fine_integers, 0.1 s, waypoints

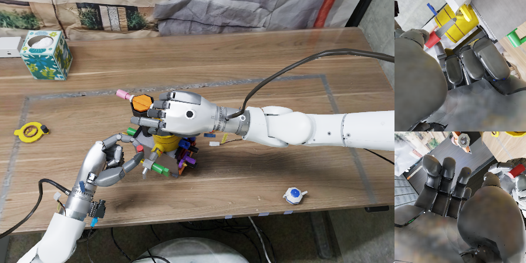R 450 78 261, -6 82 -57, 3 57 82, 40, tips -71 138 237, -72 190 235, -92 134 186, -105 129 163, -107 127 139. L 423 99 192, 25 -95 -18, 97 26 -1, 12, tips -67 150 216, -67 174 217, -36 153 135, -15 153 131, 1 157 123. Camera 23 -17 876, 55 -3 -84, -5 -100 0
44967,7846,26078,13,-27280,-14256,3954,-7072,13838,23689,-7190,18961,23473,-9181,13395,18581,-10511,12932,16255,-10731,12734,13895,42325,9909,19200,11215,14727,-9499,1206,-6735,14994,21640,-6695,17386,21723,-3558,15303,13508,-1510,15350,13066,120,15734,12306

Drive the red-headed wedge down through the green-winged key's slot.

45034,7862,26172,91,-27394,-14107,4175,-7072,13872,23684,-7224,18838,23433,-9181,13395,18582,-10504,12928,16242,-10731,12734,13895,42325,9909,18400,11207,14747,-9497,0,-6734,14991,21642,-6695,17386,21723,-3560,15307,13494,-1510,15350,13066,121,15723,12316
